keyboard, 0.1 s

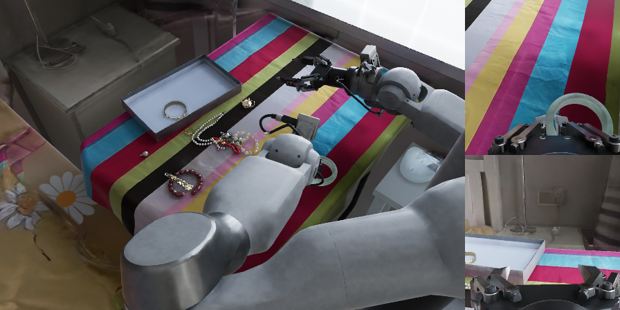R 147 728 869, -82 24 52, 53 0 85, 88. L 177 789 596, 28 77 57, 91 -2 -41, 11. Camera 841, 0 79 62, 100 0 0

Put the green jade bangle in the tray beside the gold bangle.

L> a20 r1 w18 q2 x11
